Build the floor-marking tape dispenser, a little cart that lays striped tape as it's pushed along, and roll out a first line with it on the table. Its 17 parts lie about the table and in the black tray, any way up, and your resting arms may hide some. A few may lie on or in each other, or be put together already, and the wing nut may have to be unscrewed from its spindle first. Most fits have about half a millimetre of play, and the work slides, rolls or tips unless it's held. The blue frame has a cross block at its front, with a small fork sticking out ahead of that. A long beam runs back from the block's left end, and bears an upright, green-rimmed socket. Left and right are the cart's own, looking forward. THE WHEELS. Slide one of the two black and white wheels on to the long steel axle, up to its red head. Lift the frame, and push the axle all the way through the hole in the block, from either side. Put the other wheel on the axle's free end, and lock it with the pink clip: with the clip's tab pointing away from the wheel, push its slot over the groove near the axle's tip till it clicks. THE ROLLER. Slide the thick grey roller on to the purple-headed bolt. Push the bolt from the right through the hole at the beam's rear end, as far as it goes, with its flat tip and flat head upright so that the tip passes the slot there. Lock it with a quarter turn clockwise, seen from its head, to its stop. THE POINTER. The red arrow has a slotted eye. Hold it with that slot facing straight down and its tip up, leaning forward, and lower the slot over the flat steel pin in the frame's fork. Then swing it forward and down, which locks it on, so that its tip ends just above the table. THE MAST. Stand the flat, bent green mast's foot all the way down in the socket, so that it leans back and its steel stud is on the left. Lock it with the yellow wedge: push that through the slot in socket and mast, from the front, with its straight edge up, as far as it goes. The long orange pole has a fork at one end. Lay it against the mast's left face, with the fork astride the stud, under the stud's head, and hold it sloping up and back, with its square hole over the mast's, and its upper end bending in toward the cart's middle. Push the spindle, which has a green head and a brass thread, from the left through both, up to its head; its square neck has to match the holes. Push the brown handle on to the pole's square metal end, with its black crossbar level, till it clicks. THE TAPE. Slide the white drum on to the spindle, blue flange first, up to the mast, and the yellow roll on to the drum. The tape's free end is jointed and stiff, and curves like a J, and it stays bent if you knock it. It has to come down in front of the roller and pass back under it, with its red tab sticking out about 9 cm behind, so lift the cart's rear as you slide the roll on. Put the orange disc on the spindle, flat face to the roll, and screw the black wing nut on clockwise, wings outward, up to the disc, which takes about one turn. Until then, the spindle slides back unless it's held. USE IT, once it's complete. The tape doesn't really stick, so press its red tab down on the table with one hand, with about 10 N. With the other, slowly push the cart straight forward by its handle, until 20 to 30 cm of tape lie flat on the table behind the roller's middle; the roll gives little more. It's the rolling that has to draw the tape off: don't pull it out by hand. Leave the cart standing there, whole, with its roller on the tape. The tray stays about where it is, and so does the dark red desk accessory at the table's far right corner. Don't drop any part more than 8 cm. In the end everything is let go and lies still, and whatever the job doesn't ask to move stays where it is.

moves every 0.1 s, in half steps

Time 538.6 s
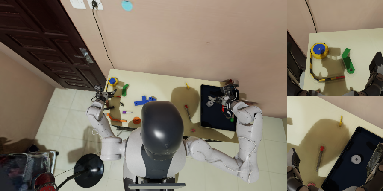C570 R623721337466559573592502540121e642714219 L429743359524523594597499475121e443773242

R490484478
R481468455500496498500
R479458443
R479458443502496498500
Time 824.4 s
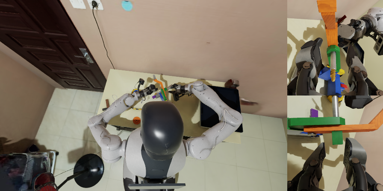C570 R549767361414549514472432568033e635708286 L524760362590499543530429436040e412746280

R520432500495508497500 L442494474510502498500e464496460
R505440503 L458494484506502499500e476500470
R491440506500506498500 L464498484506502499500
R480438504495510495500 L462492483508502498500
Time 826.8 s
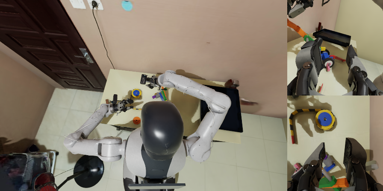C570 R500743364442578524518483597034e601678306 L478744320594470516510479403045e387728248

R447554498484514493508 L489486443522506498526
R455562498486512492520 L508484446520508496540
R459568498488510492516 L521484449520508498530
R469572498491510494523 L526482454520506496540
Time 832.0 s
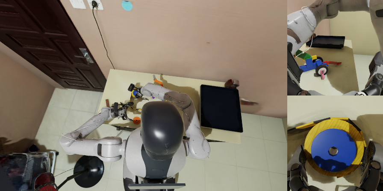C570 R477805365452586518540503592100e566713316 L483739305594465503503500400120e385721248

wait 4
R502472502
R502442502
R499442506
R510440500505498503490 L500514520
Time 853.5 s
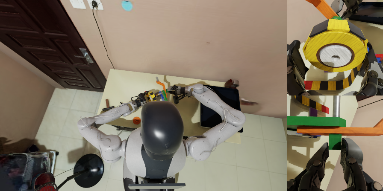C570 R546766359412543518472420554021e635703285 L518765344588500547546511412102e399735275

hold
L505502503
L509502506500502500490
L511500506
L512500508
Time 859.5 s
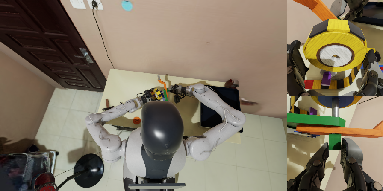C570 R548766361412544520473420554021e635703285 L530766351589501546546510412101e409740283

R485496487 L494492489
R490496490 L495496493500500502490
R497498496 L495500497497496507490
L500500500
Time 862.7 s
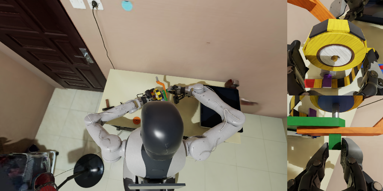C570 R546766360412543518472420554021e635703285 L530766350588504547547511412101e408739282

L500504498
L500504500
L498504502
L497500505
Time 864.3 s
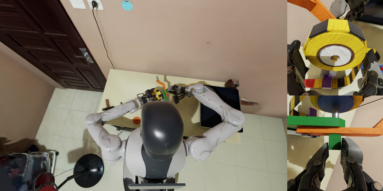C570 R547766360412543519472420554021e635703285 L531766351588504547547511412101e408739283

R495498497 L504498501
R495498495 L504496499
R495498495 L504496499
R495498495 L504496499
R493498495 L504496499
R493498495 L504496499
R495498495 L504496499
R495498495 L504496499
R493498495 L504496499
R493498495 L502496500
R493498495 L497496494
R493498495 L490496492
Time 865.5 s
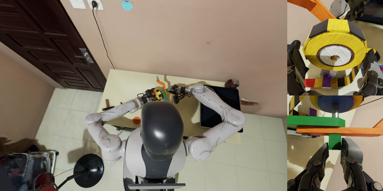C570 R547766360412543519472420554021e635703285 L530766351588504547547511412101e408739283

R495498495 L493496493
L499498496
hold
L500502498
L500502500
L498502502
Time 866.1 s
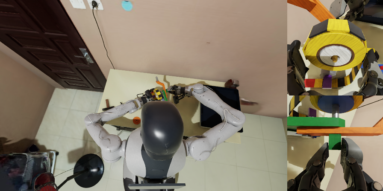C570 R546766360412543518472420554021e635703285 L530766350588504547547511412101e408739283

L498500502
L496498503
L498496502
L498496502
L500496500
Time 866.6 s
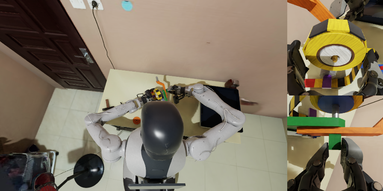C570 R546766360412543518472420554021e635703285 L530766350588504547546510412101e408739283

L500496498
L501496496
L501500496
L501502496
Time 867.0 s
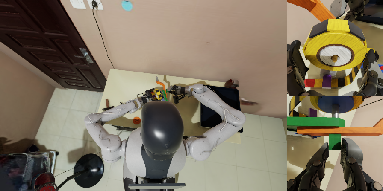C570 R546766360412543518472420554021e635703285 L530766350588504547547511412101e408739283

L500504498
L500504500
L498504502
L497502505
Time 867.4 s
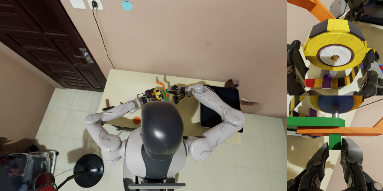C570 R546766360412543518472420554021e635703285 L530766350588503547547511412101e408739283

L497500505
L497496505
L498494502
L500492500
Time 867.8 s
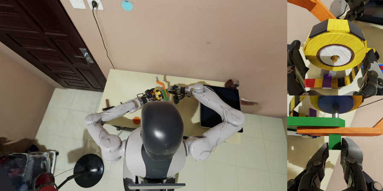C570 R546766360412543518472420554021e635703285 L530766351588504547546510412101e408739283

L502492498
L501496496
L503498495
L501502496
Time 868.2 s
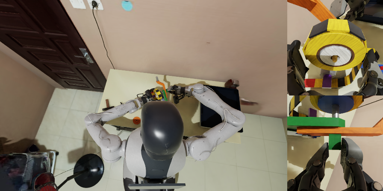C570 R546766360412543518472420554021e635703285 L530766350588504548547511412101e408739283

L502504498
L504502501
L507502507
L507498505
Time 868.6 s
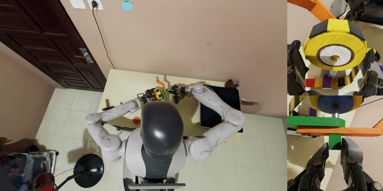C570 R547766360412543519472420554021e635703285 L531767351588504547547511412101e409739283

R497498496 L504496501
R495498497 L504496499
R495498495 L504496499
R495498495 L504496499
R495498495 L502496500
R495498495 L502496500
R495498495 L504496499
R495498495 L504496499
R495498495 L502496498
R495498495 L497496494
R495498495 L490496492
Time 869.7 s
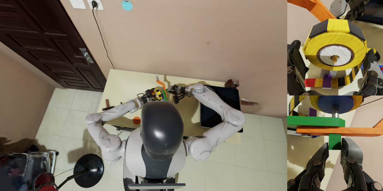C570 R547766360412543519472420554021e635703285 L531767351588504547547511412101e409739283

R495498497 L495496493
L499498496
L502500498
L500502498
L500504500
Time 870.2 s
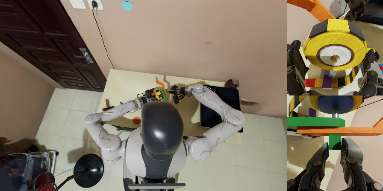C570 R546766359412543518472420554021e635703285 L530766350588504547547511412101e408739283

L498504502
L499502504
L497498505
L496496503
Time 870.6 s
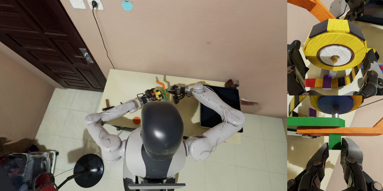C570 R546766360412543518472420554021e635703285 L530766351588504547546510412101e408739283

L498494502
L500494498
L501494496
L501496494
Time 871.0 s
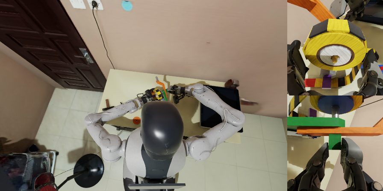C570 R546766360411543518472420554021e635703285 L530766351588504547547511412101e408739283

L503500493
L503504493
L501506496
L500506500
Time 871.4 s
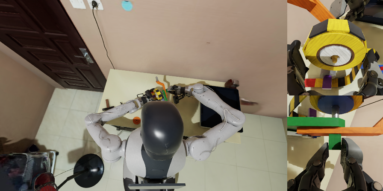C570 R546766360412543518472420554021e635703285 L530766351588503548547511412101e408739283

L499506504
L497502505
L495498507
L497494505
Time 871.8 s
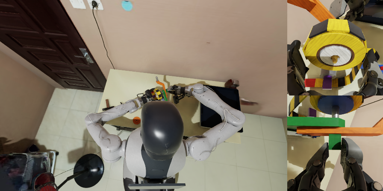C570 R546766360412543518472420554021e635703285 L530766351588504547546510412101e408739283

L496490503
L500490498
L501492494
L503496493
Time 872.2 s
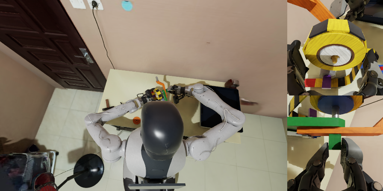C570 R546766360411543518473420554021e635703285 L530766351588504547547510412101e408739283

L504500491
L503504493
L501508496
L504504501
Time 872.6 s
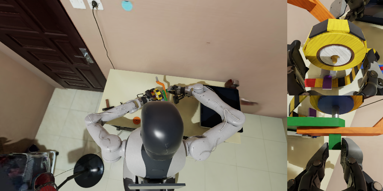C570 R546766360412543518472420554021e635703285 L530766351588503548547511412101e408739283

L505502507
L505498505
L502496502
hold
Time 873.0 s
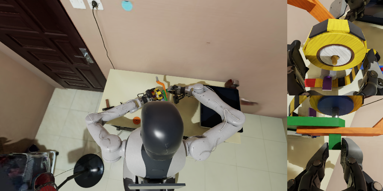C570 R546766360412543518472420554021e635703285 L531766351588504547547511412101e409739283

hold
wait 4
L497498496
L493498495
L495500497
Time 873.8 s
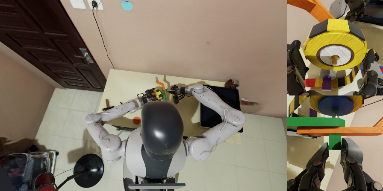C570 R546766359411543518472420554021e635703285 L531766351588504547547511412101e408739283

R502502502 L496502499
R504502501
R504502501
R502502502
R502502502
R502502502
R502502502
R502502502
hold
L506502501500502500490
L511502502
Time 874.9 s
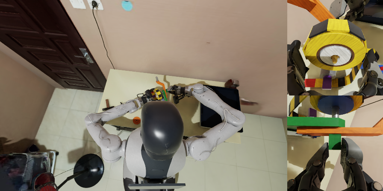C570 R546766360412543518472420554021e635703285 L531766351588504547546511412101e408739283

L515500503
L517498505
L519498504
R495498497 L500500500
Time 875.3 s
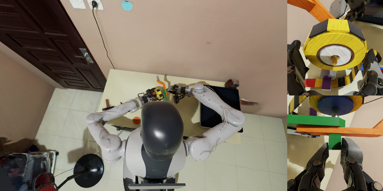C570 R547766360412543519472420554021e635703285 L532767352588504547546511412101e410740284

R493498493 L500500500
R493498493
R495498495
R495498495
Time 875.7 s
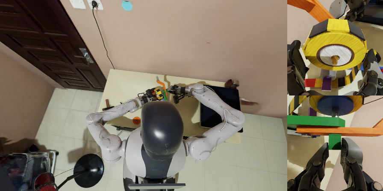C570 R547766360412543519472420554021e635703285 L532767352588503546546511412101e410740284

R495498497
R495498497 L502500498
R495498497 L499500496498502502490
R495498497 L501500496
R497498496 L505500495
L506502497
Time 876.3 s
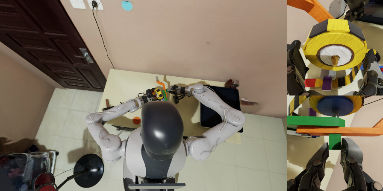C570 R547766360412543519472420554021e635703285 L532766351589504546545511412101e409739284

L504504499
L504504499
L502504502
L500502502
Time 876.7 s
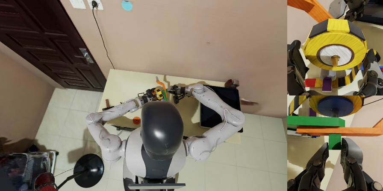C570 R547766360412543518472420554021e635703285 L532767351589504546545511411101e410739284

L501502504
L502500502
L502498502
L502498500
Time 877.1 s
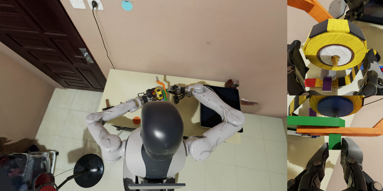C570 R547766360412543519472420554021e635703285 L532767351589504545545511411100e410739284

L504498499
L504498497
L504500497
L510502500
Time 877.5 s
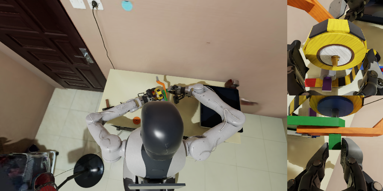C570 R547766360412543519472420554021e635703285 L532767352589505546545511411100e410739284

L515502503
L515502505
R493498495 L513498502
R491496494 L510496500
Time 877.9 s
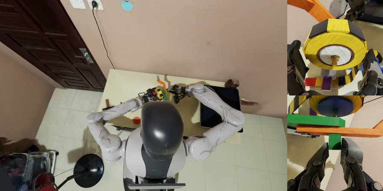C570 R548766361412544520472420554021e635703285 L533767353589505546545511412100e411740285

R490496492 L508496498
R490496492 L508496498
R490496492 L508496498
R490496492 L508496498
R490496492 L508496498
R490496492 L508496498
R490496492 L508496498
R490496492 L508496498
R490496492 L507496497502504498490
R490496492 L505496495502508498490
R490496492 L505496495502508498490
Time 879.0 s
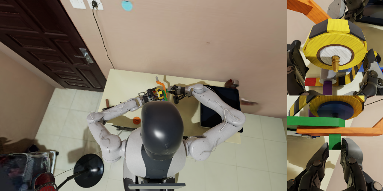C570 R546766359412543518472420554021e635703285 L534767352590504544543511410100e411740285

L500500498502506498490
R503500506
R503500506
R505500505
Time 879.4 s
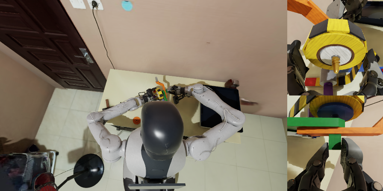C570 R546766359411543517472420554021e635703285 L534766352591502541541511409100e411740285

R505500505
R505500505
R505500505
R505500505
R505500505
R503500504
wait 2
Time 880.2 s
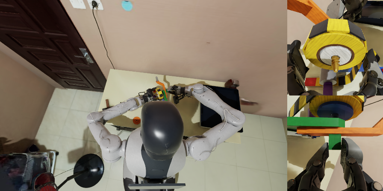C570 R546766359411543518472420554021e635703285 L534767352591502541541511409100e411740286

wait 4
L506500501
L511500504
L513498506
L513498506
